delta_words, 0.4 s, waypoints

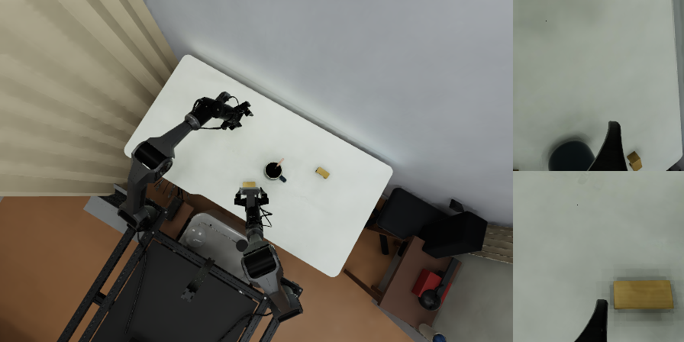R -23 1113 22, -7 75 66, 100 7 2, 84. L -45 998 312, 48 87 11, 71 -46 53, 59. Camera 1189, 0 100 10, 100 0 0

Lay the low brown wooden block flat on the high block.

R left 10 down 58 away 26 tipaway 2 ccw 1 tipright 4 open 1 L right 0 tipaway 0 open 1
